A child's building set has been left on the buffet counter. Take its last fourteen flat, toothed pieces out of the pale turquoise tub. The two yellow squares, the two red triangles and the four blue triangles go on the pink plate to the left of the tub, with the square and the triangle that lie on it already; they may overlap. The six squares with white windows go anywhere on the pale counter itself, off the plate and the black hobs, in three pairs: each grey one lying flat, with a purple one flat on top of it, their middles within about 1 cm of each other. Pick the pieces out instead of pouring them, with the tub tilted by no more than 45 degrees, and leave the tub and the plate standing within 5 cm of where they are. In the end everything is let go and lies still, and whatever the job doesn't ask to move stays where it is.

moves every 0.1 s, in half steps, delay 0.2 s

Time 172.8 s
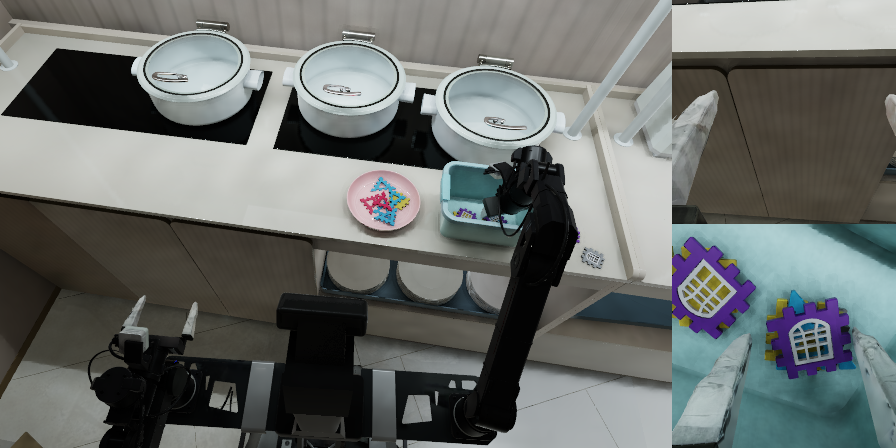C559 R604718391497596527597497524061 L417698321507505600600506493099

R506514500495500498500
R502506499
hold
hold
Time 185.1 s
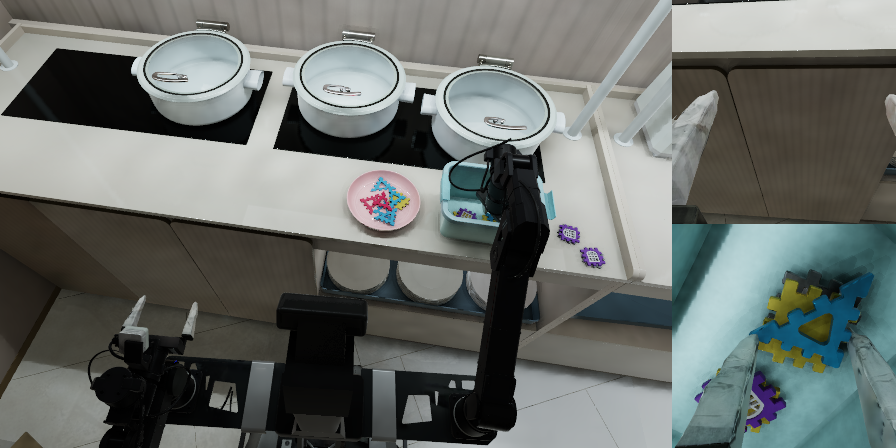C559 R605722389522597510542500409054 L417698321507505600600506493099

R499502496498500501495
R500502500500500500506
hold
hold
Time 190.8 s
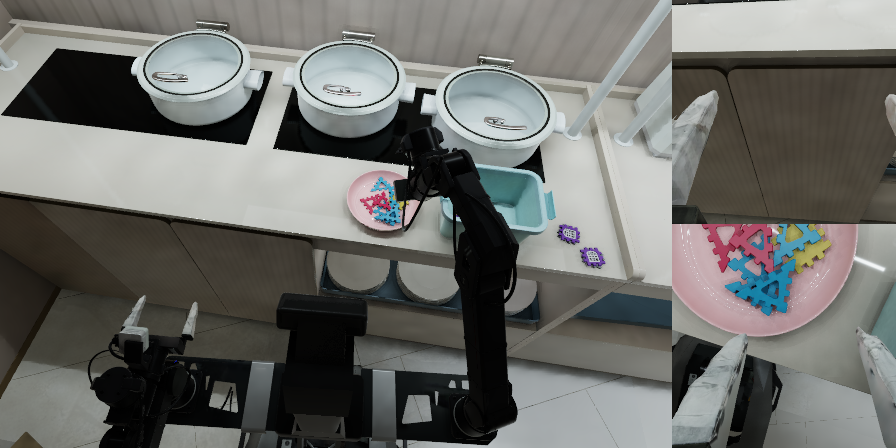C559 R547691387494589544599498517067 L417698321507505600600506493099

R622500489492514501515
R622514493492516501510
R617528493492518501515
R612536495492518501511
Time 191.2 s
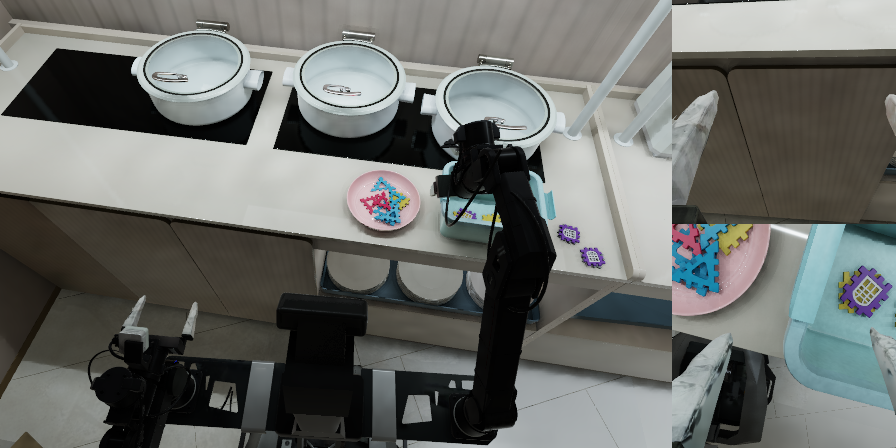C559 R569687384496591542600500509085 L417698321507505600600506493099

R595550495492516501507
R581560498494516502500
R559568498492516501500
R546568502491514499500
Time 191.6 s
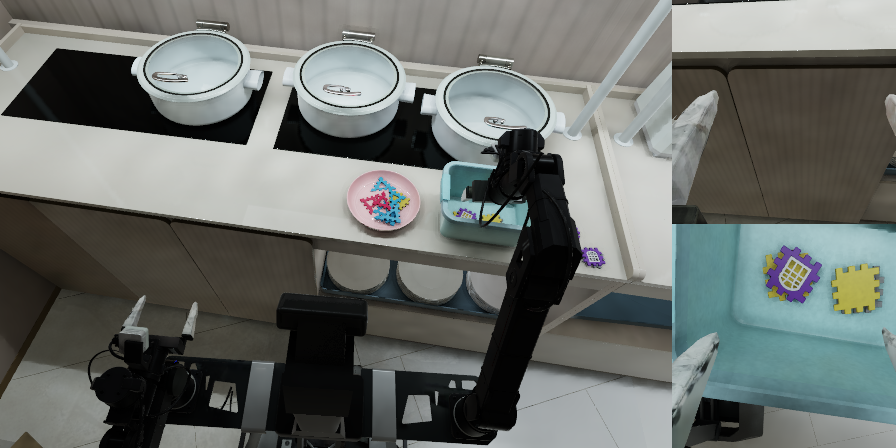C559 R590694384500592539600501498099 L417698321507505600600506493099

R533562507491512499500
R523564508489512500500
R516554509489508500500
R511546506490506502500
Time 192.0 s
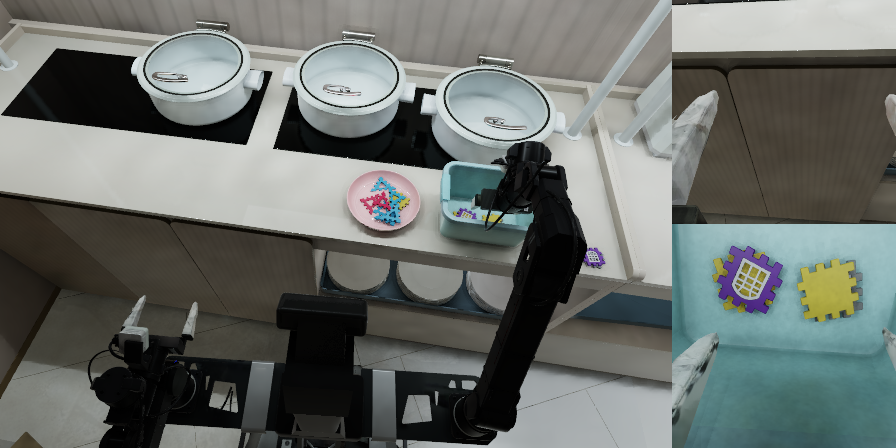C559 R598705385504593536599500489099 L417698321507505600600506493099

R506534504492504501500
R504526505
R501514504
R500506500
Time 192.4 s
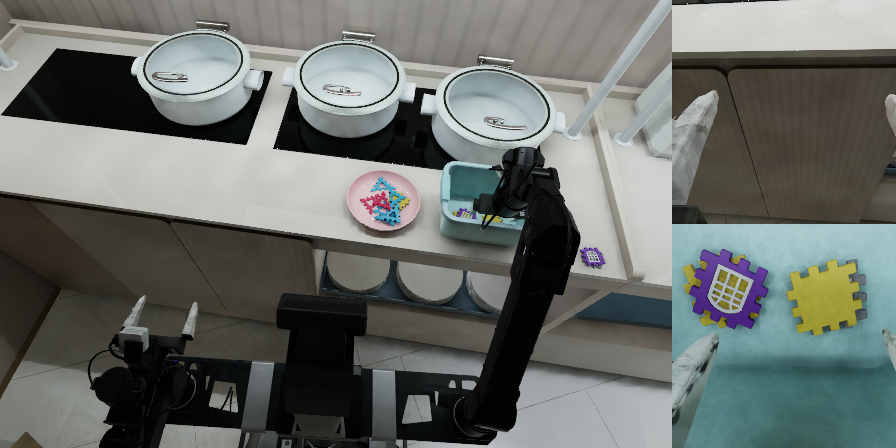C559 R600713386505595530599500486099 L417698321507505600600506493099

R501506497
R501506497
R499504498
R499504498
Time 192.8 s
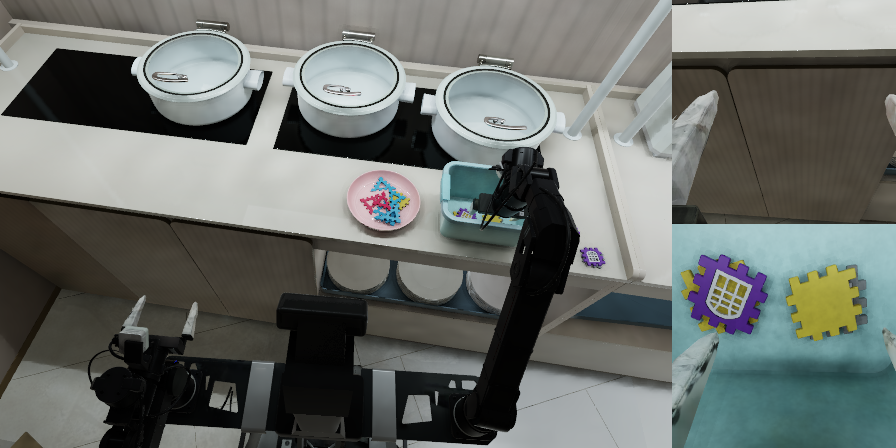C559 R600713387505595530599499486099 L417698321507505600600506493099

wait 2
R507504517509498490460
R512506536521496481460
R513514527513484489475
R513516510501472497494
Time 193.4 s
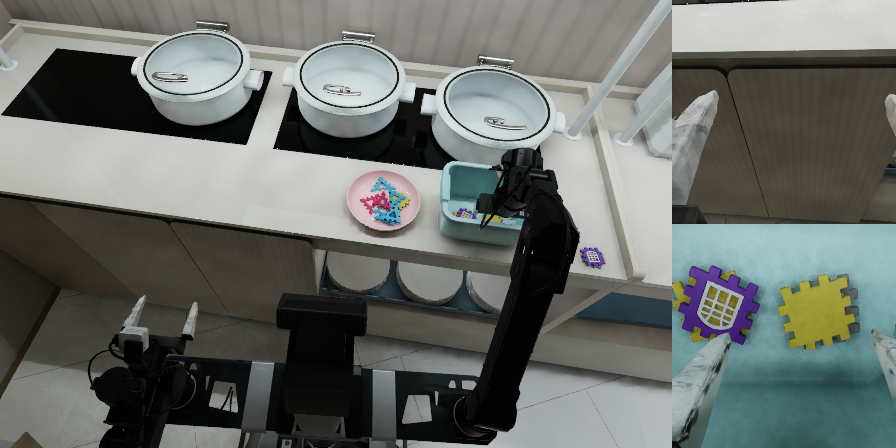C559 R602714389509594534599496485076 L417698321507505600600506493099

R517524495493476505500
R519532484486482508500
R511528485485488506500
R506522489487494505500
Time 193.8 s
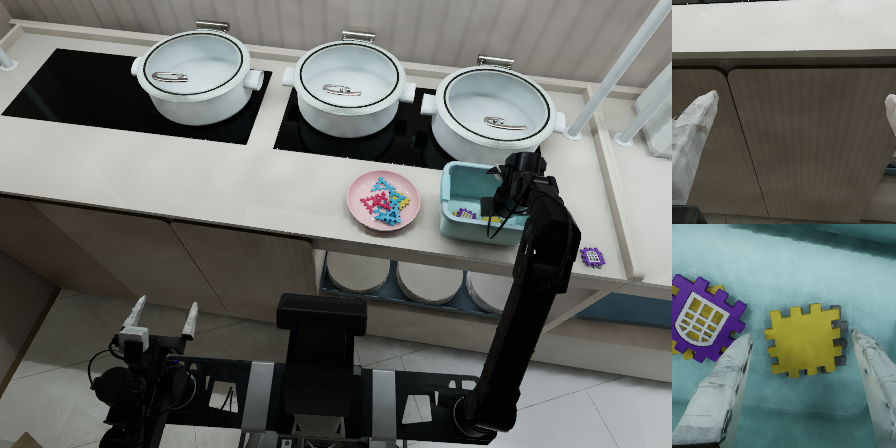C559 R604718391505593536600494502060 L417698321507505600600506493099

R502514495490496502500
R503510497494498500500
R500504500
hold
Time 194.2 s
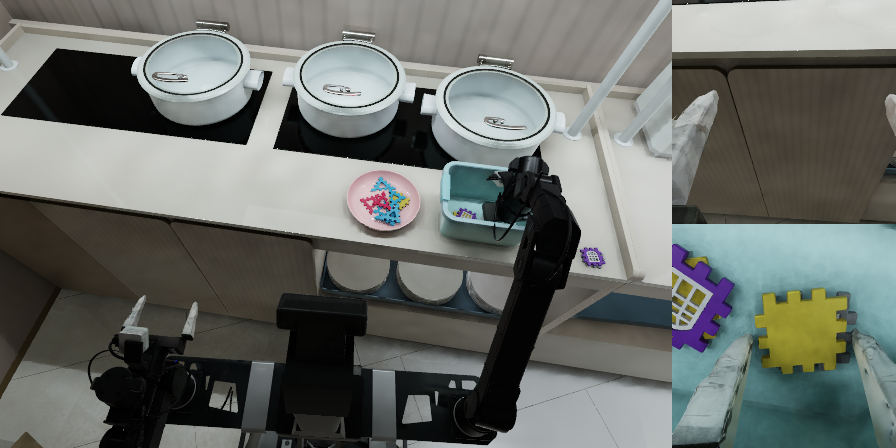C559 R605723388500596527600498506060 L417698321507505600600506493099

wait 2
R499498503498498501500
R495498504496498500500
R497500503497498499495
R498500501500498500495
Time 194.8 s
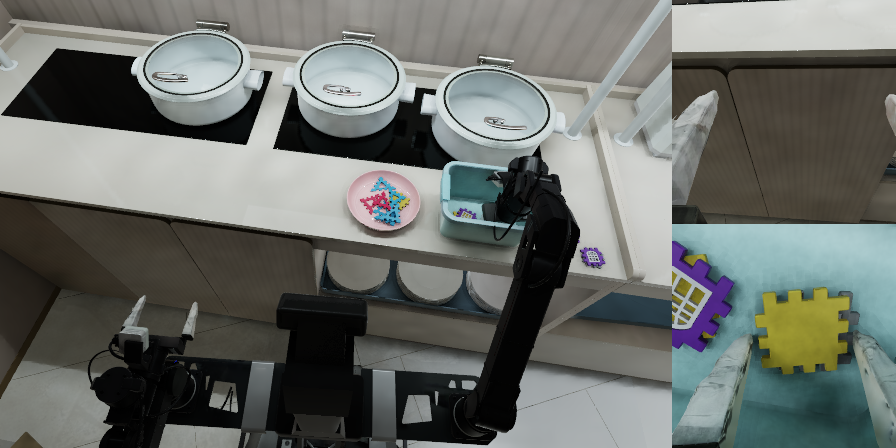C559 R605723388500597526600498507060 L417698321507505600600506493099

R498500501500500500492
R498500501500500500492
R497498499500500500492
R497498499500500500492
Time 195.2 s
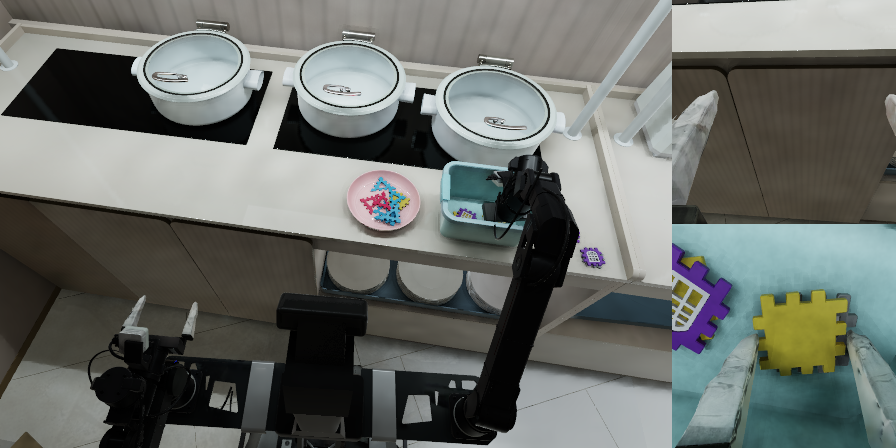C559 R605723388500597525600498507052 L417698321507505600600506493099

R498500501500500500492
R498500501500500500492
R500500500500500500495
R500500500500500500495
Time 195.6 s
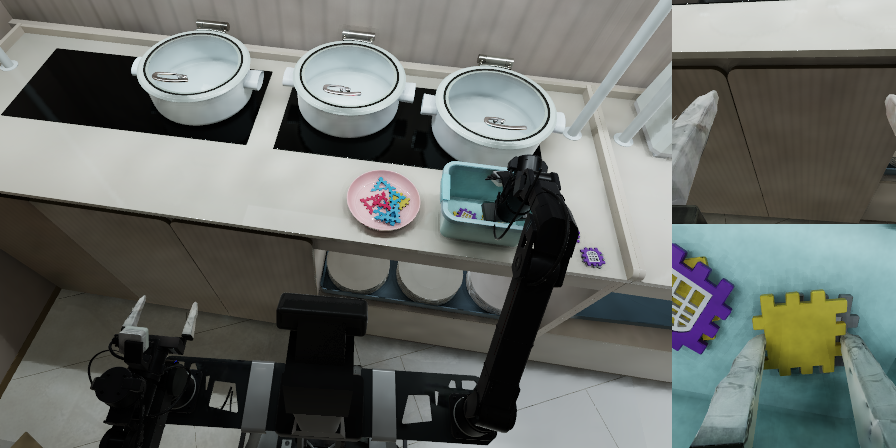C559 R605723388500597525600498507045 L417698321507505600600506493099

R494474502499500498504
R489450504
R469424508510500494500
R455414505520500490500
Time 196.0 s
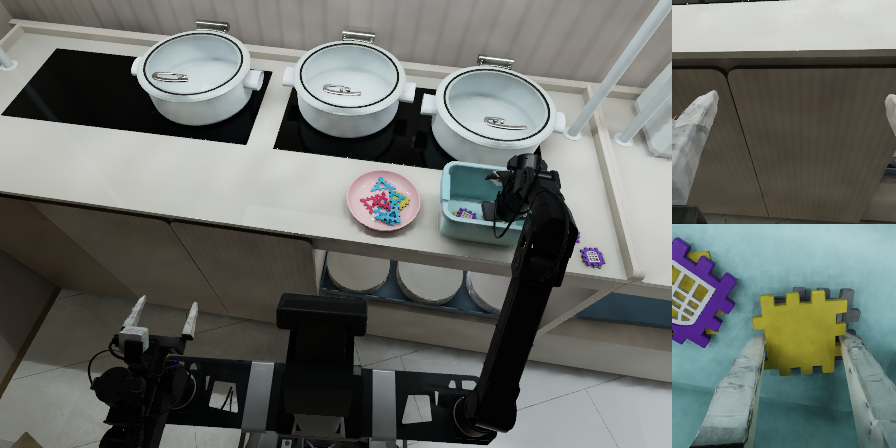C559 R604721388501597523600497508045 L417698321507505600600506493099

R434406500523496493500
R428402498525496497500
R422412498520494503500
R416418500518492508500
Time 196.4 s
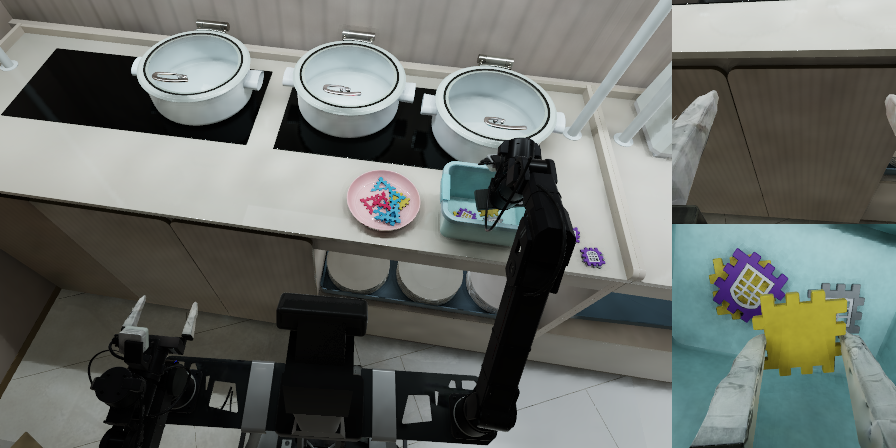C559 R595704388505594534599492507045 L417698321507505600600506493099

R406432507516492509500
R397446510514492509500
R388466516513490510500
R386480521510488509500
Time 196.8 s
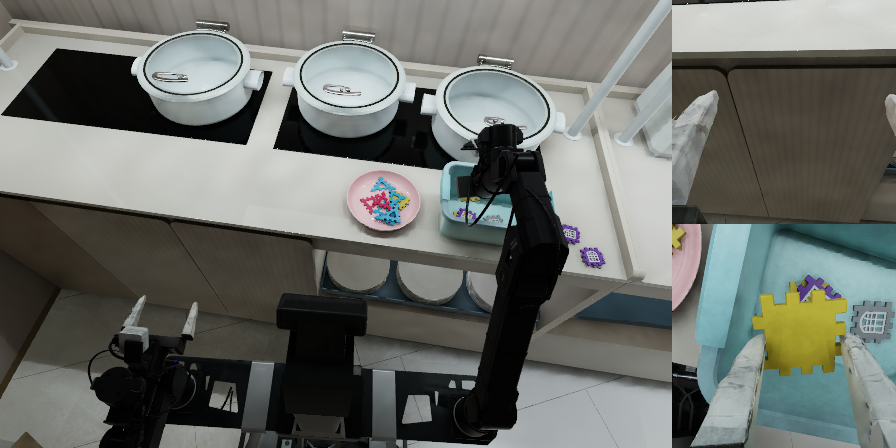C559 R578690389499589546599496510045 L417698321507505600600506493099

R389508530507490508500
R392524536508492510500
R398540542508492510500
R406550545507492508500
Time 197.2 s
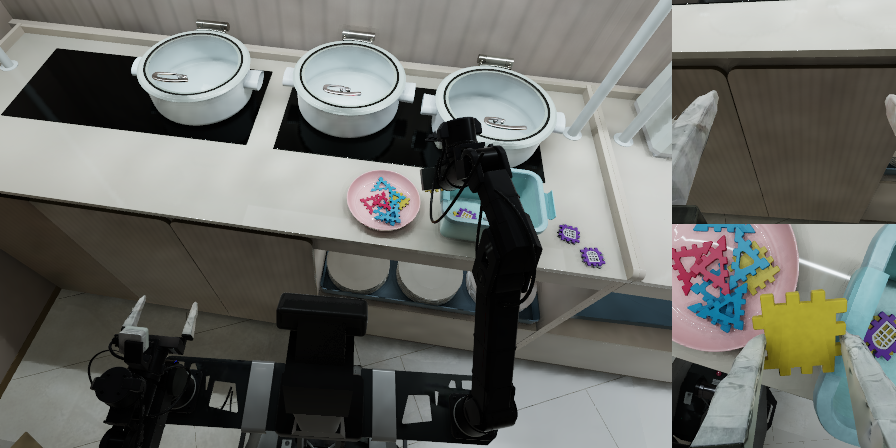C559 R556688393490585551599501516045 L417698321507505600600506493099

R421566546504496505500
R433574543503496503500
R450574537500498500500
R463574532
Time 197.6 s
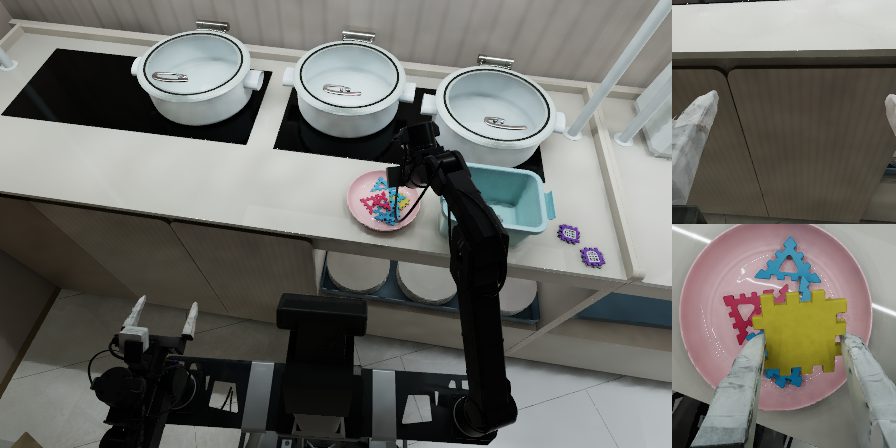C559 R538697403484581556598506520045 L417698321507505600600506493099

R476568527497500497500
R483560524498500494500
R492548518
R492540514497500499500
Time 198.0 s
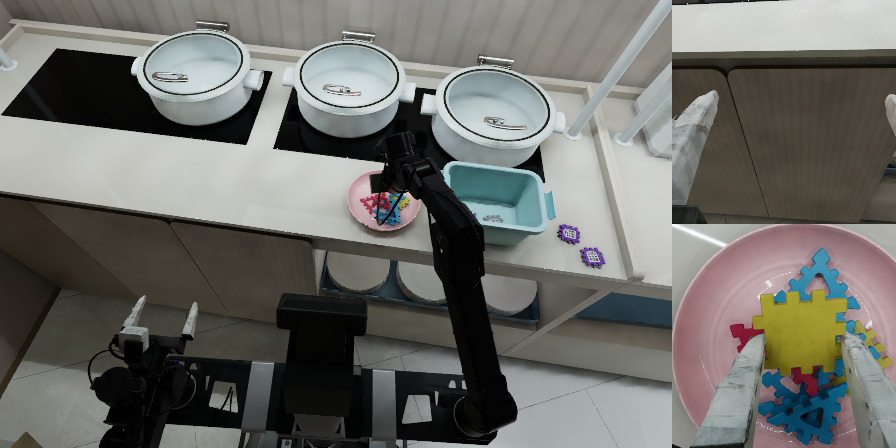C559 R532711408485583554598504521045 L417698321507505600600506493099

R498532505
R500526504
R501514502497500499514
R501506502497500499512
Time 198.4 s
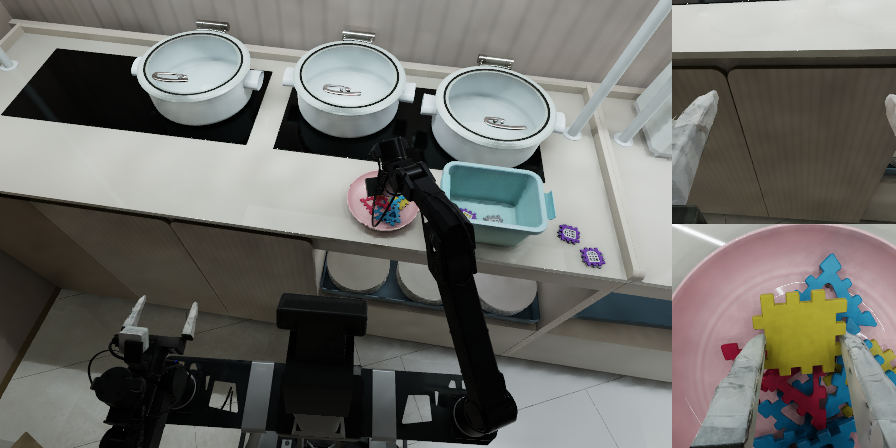C559 R530718411486583553598503521045 L417698321507505600600506493099

R501500502500500500507
hold
hold
hold
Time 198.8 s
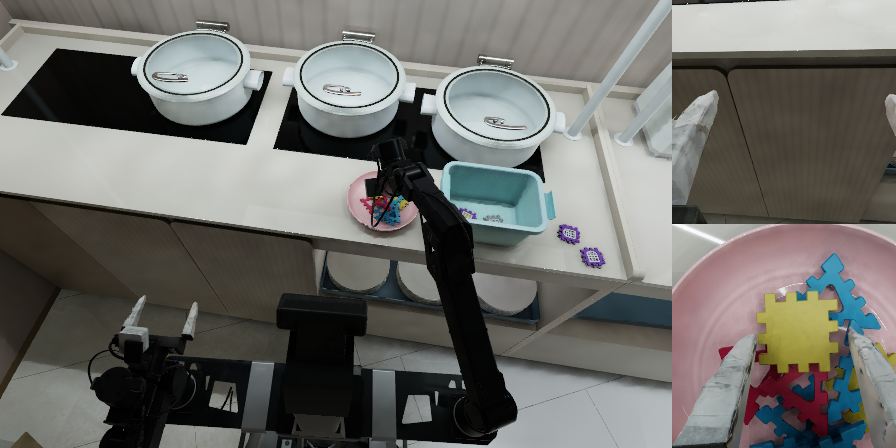C559 R530719411486584553598503521056 L417698321507505600600506493099

hold
R500474496503500503500
R501448491507502506500
R508418477507504508500
R516406464506504510500
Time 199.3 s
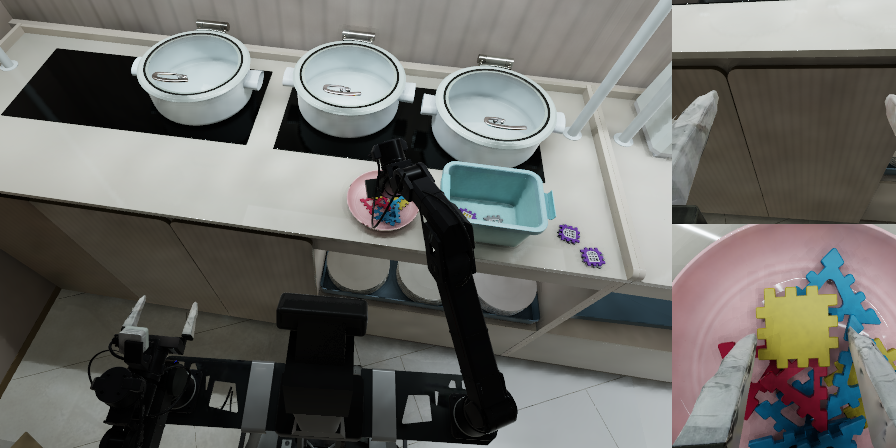C559 R531717410486584553598503520056 L417698321507505600600506493099

R539408451501506508500
R557418443495508504500
R578432446491510499500
R583442448490512497500
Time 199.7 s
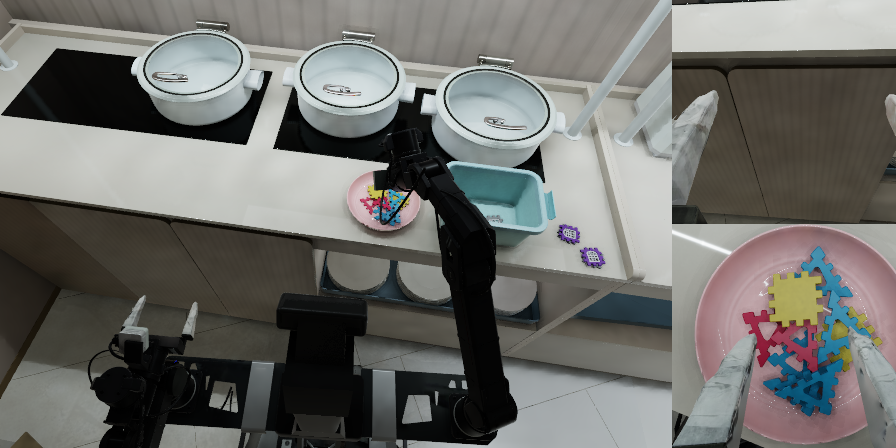C559 R534699403483581556598508518056 L417698321507505600600506493099

R590454456490512495509
R594458461492512495509
R606468469493514494516
R614478473494516496512
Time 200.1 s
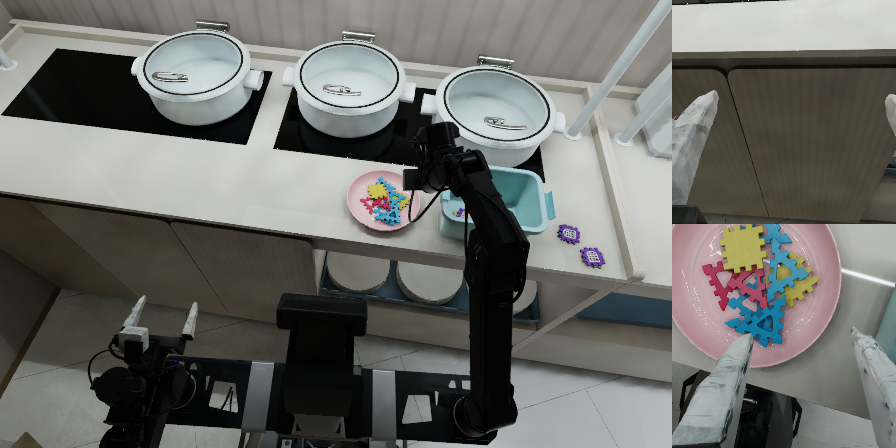C559 R551690393489585551599507509062 L417698321507505600600506493099

R619496481492518497517
R618512484492518495512
R610534491490516495518
R600550493488516496512
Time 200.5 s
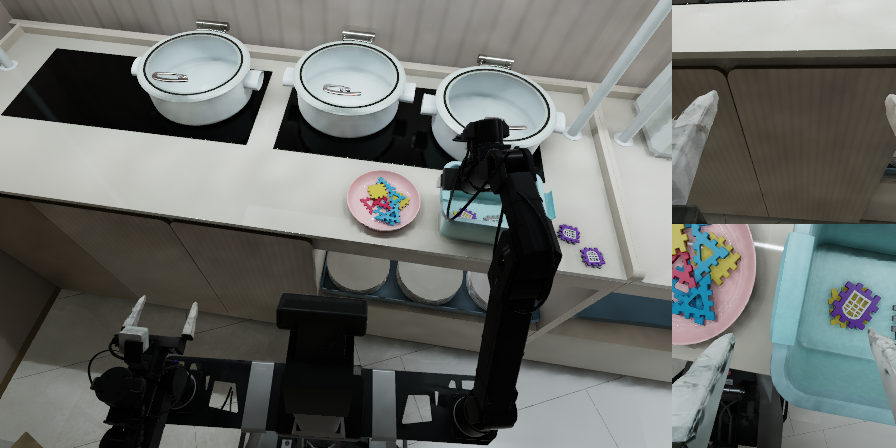C559 R573686388497587548600504499083 L417698321507505600600506493099

R583560498489514498507
R568568497487510499500
R551574497485508499500
R540574497483506500500
